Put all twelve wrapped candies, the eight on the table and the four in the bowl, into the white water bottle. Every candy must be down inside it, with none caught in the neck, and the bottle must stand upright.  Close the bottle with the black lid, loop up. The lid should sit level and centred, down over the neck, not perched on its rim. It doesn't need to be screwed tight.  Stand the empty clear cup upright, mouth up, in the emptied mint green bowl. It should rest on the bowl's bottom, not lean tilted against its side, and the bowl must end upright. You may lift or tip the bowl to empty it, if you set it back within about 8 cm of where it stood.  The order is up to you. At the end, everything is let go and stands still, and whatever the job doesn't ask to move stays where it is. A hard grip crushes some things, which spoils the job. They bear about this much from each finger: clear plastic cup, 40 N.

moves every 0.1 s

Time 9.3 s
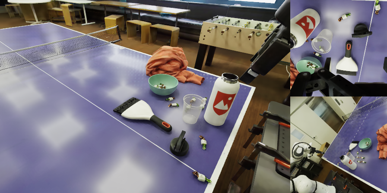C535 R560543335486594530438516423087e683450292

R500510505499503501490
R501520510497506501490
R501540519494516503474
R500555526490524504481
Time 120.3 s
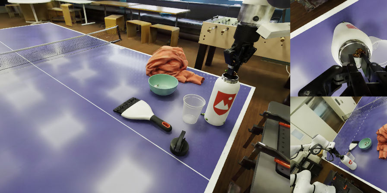C535 R583568386500600500408500460017e649441307

hold
hold
hold
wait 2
R499499501501500500521
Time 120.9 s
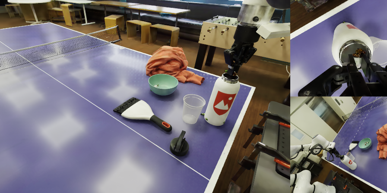C535 R584568386500600499408500461017e648441307

R499499501501500500521
R499499501501500500521
R499499501501500500512
hold
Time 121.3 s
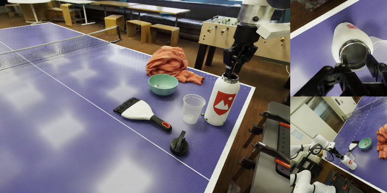C535 R584568386500600500408500460038e648441307

hold
hold
hold
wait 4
R495491505
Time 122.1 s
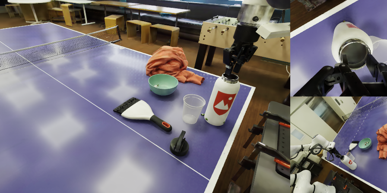C535 R583568386500600500408500460038e648441307

R490483510500502500500
R474485528501508502500
R461491542500514503500
R449506555500522506500
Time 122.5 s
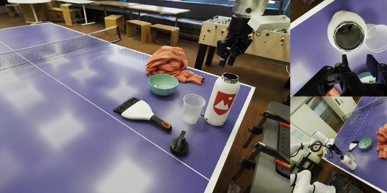C535 R577562394498600505405500467038e646441311

R439520564499527509500
R433533568498533512500
R431541568496536514500
R430546567495538516500
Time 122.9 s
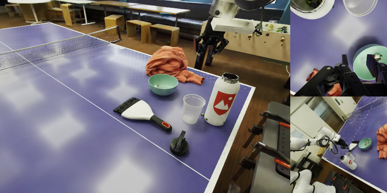C535 R563566411491599511401492493038e641442332

R431549567495539517500
R434554566495539517500
R436558565494538516500
R439563558494534515500
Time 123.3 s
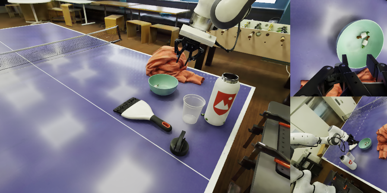C535 R544578430478596514409474531038e634452358

R443567554495530513500
R453566544496523509500
R461563536497517506500
R472552527498510503500
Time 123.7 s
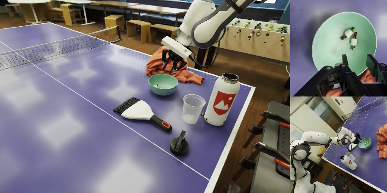C535 R529597443470594516424466556038e622469374

R480542520499506501500
R489527514500503500500
R495516510
R499508507
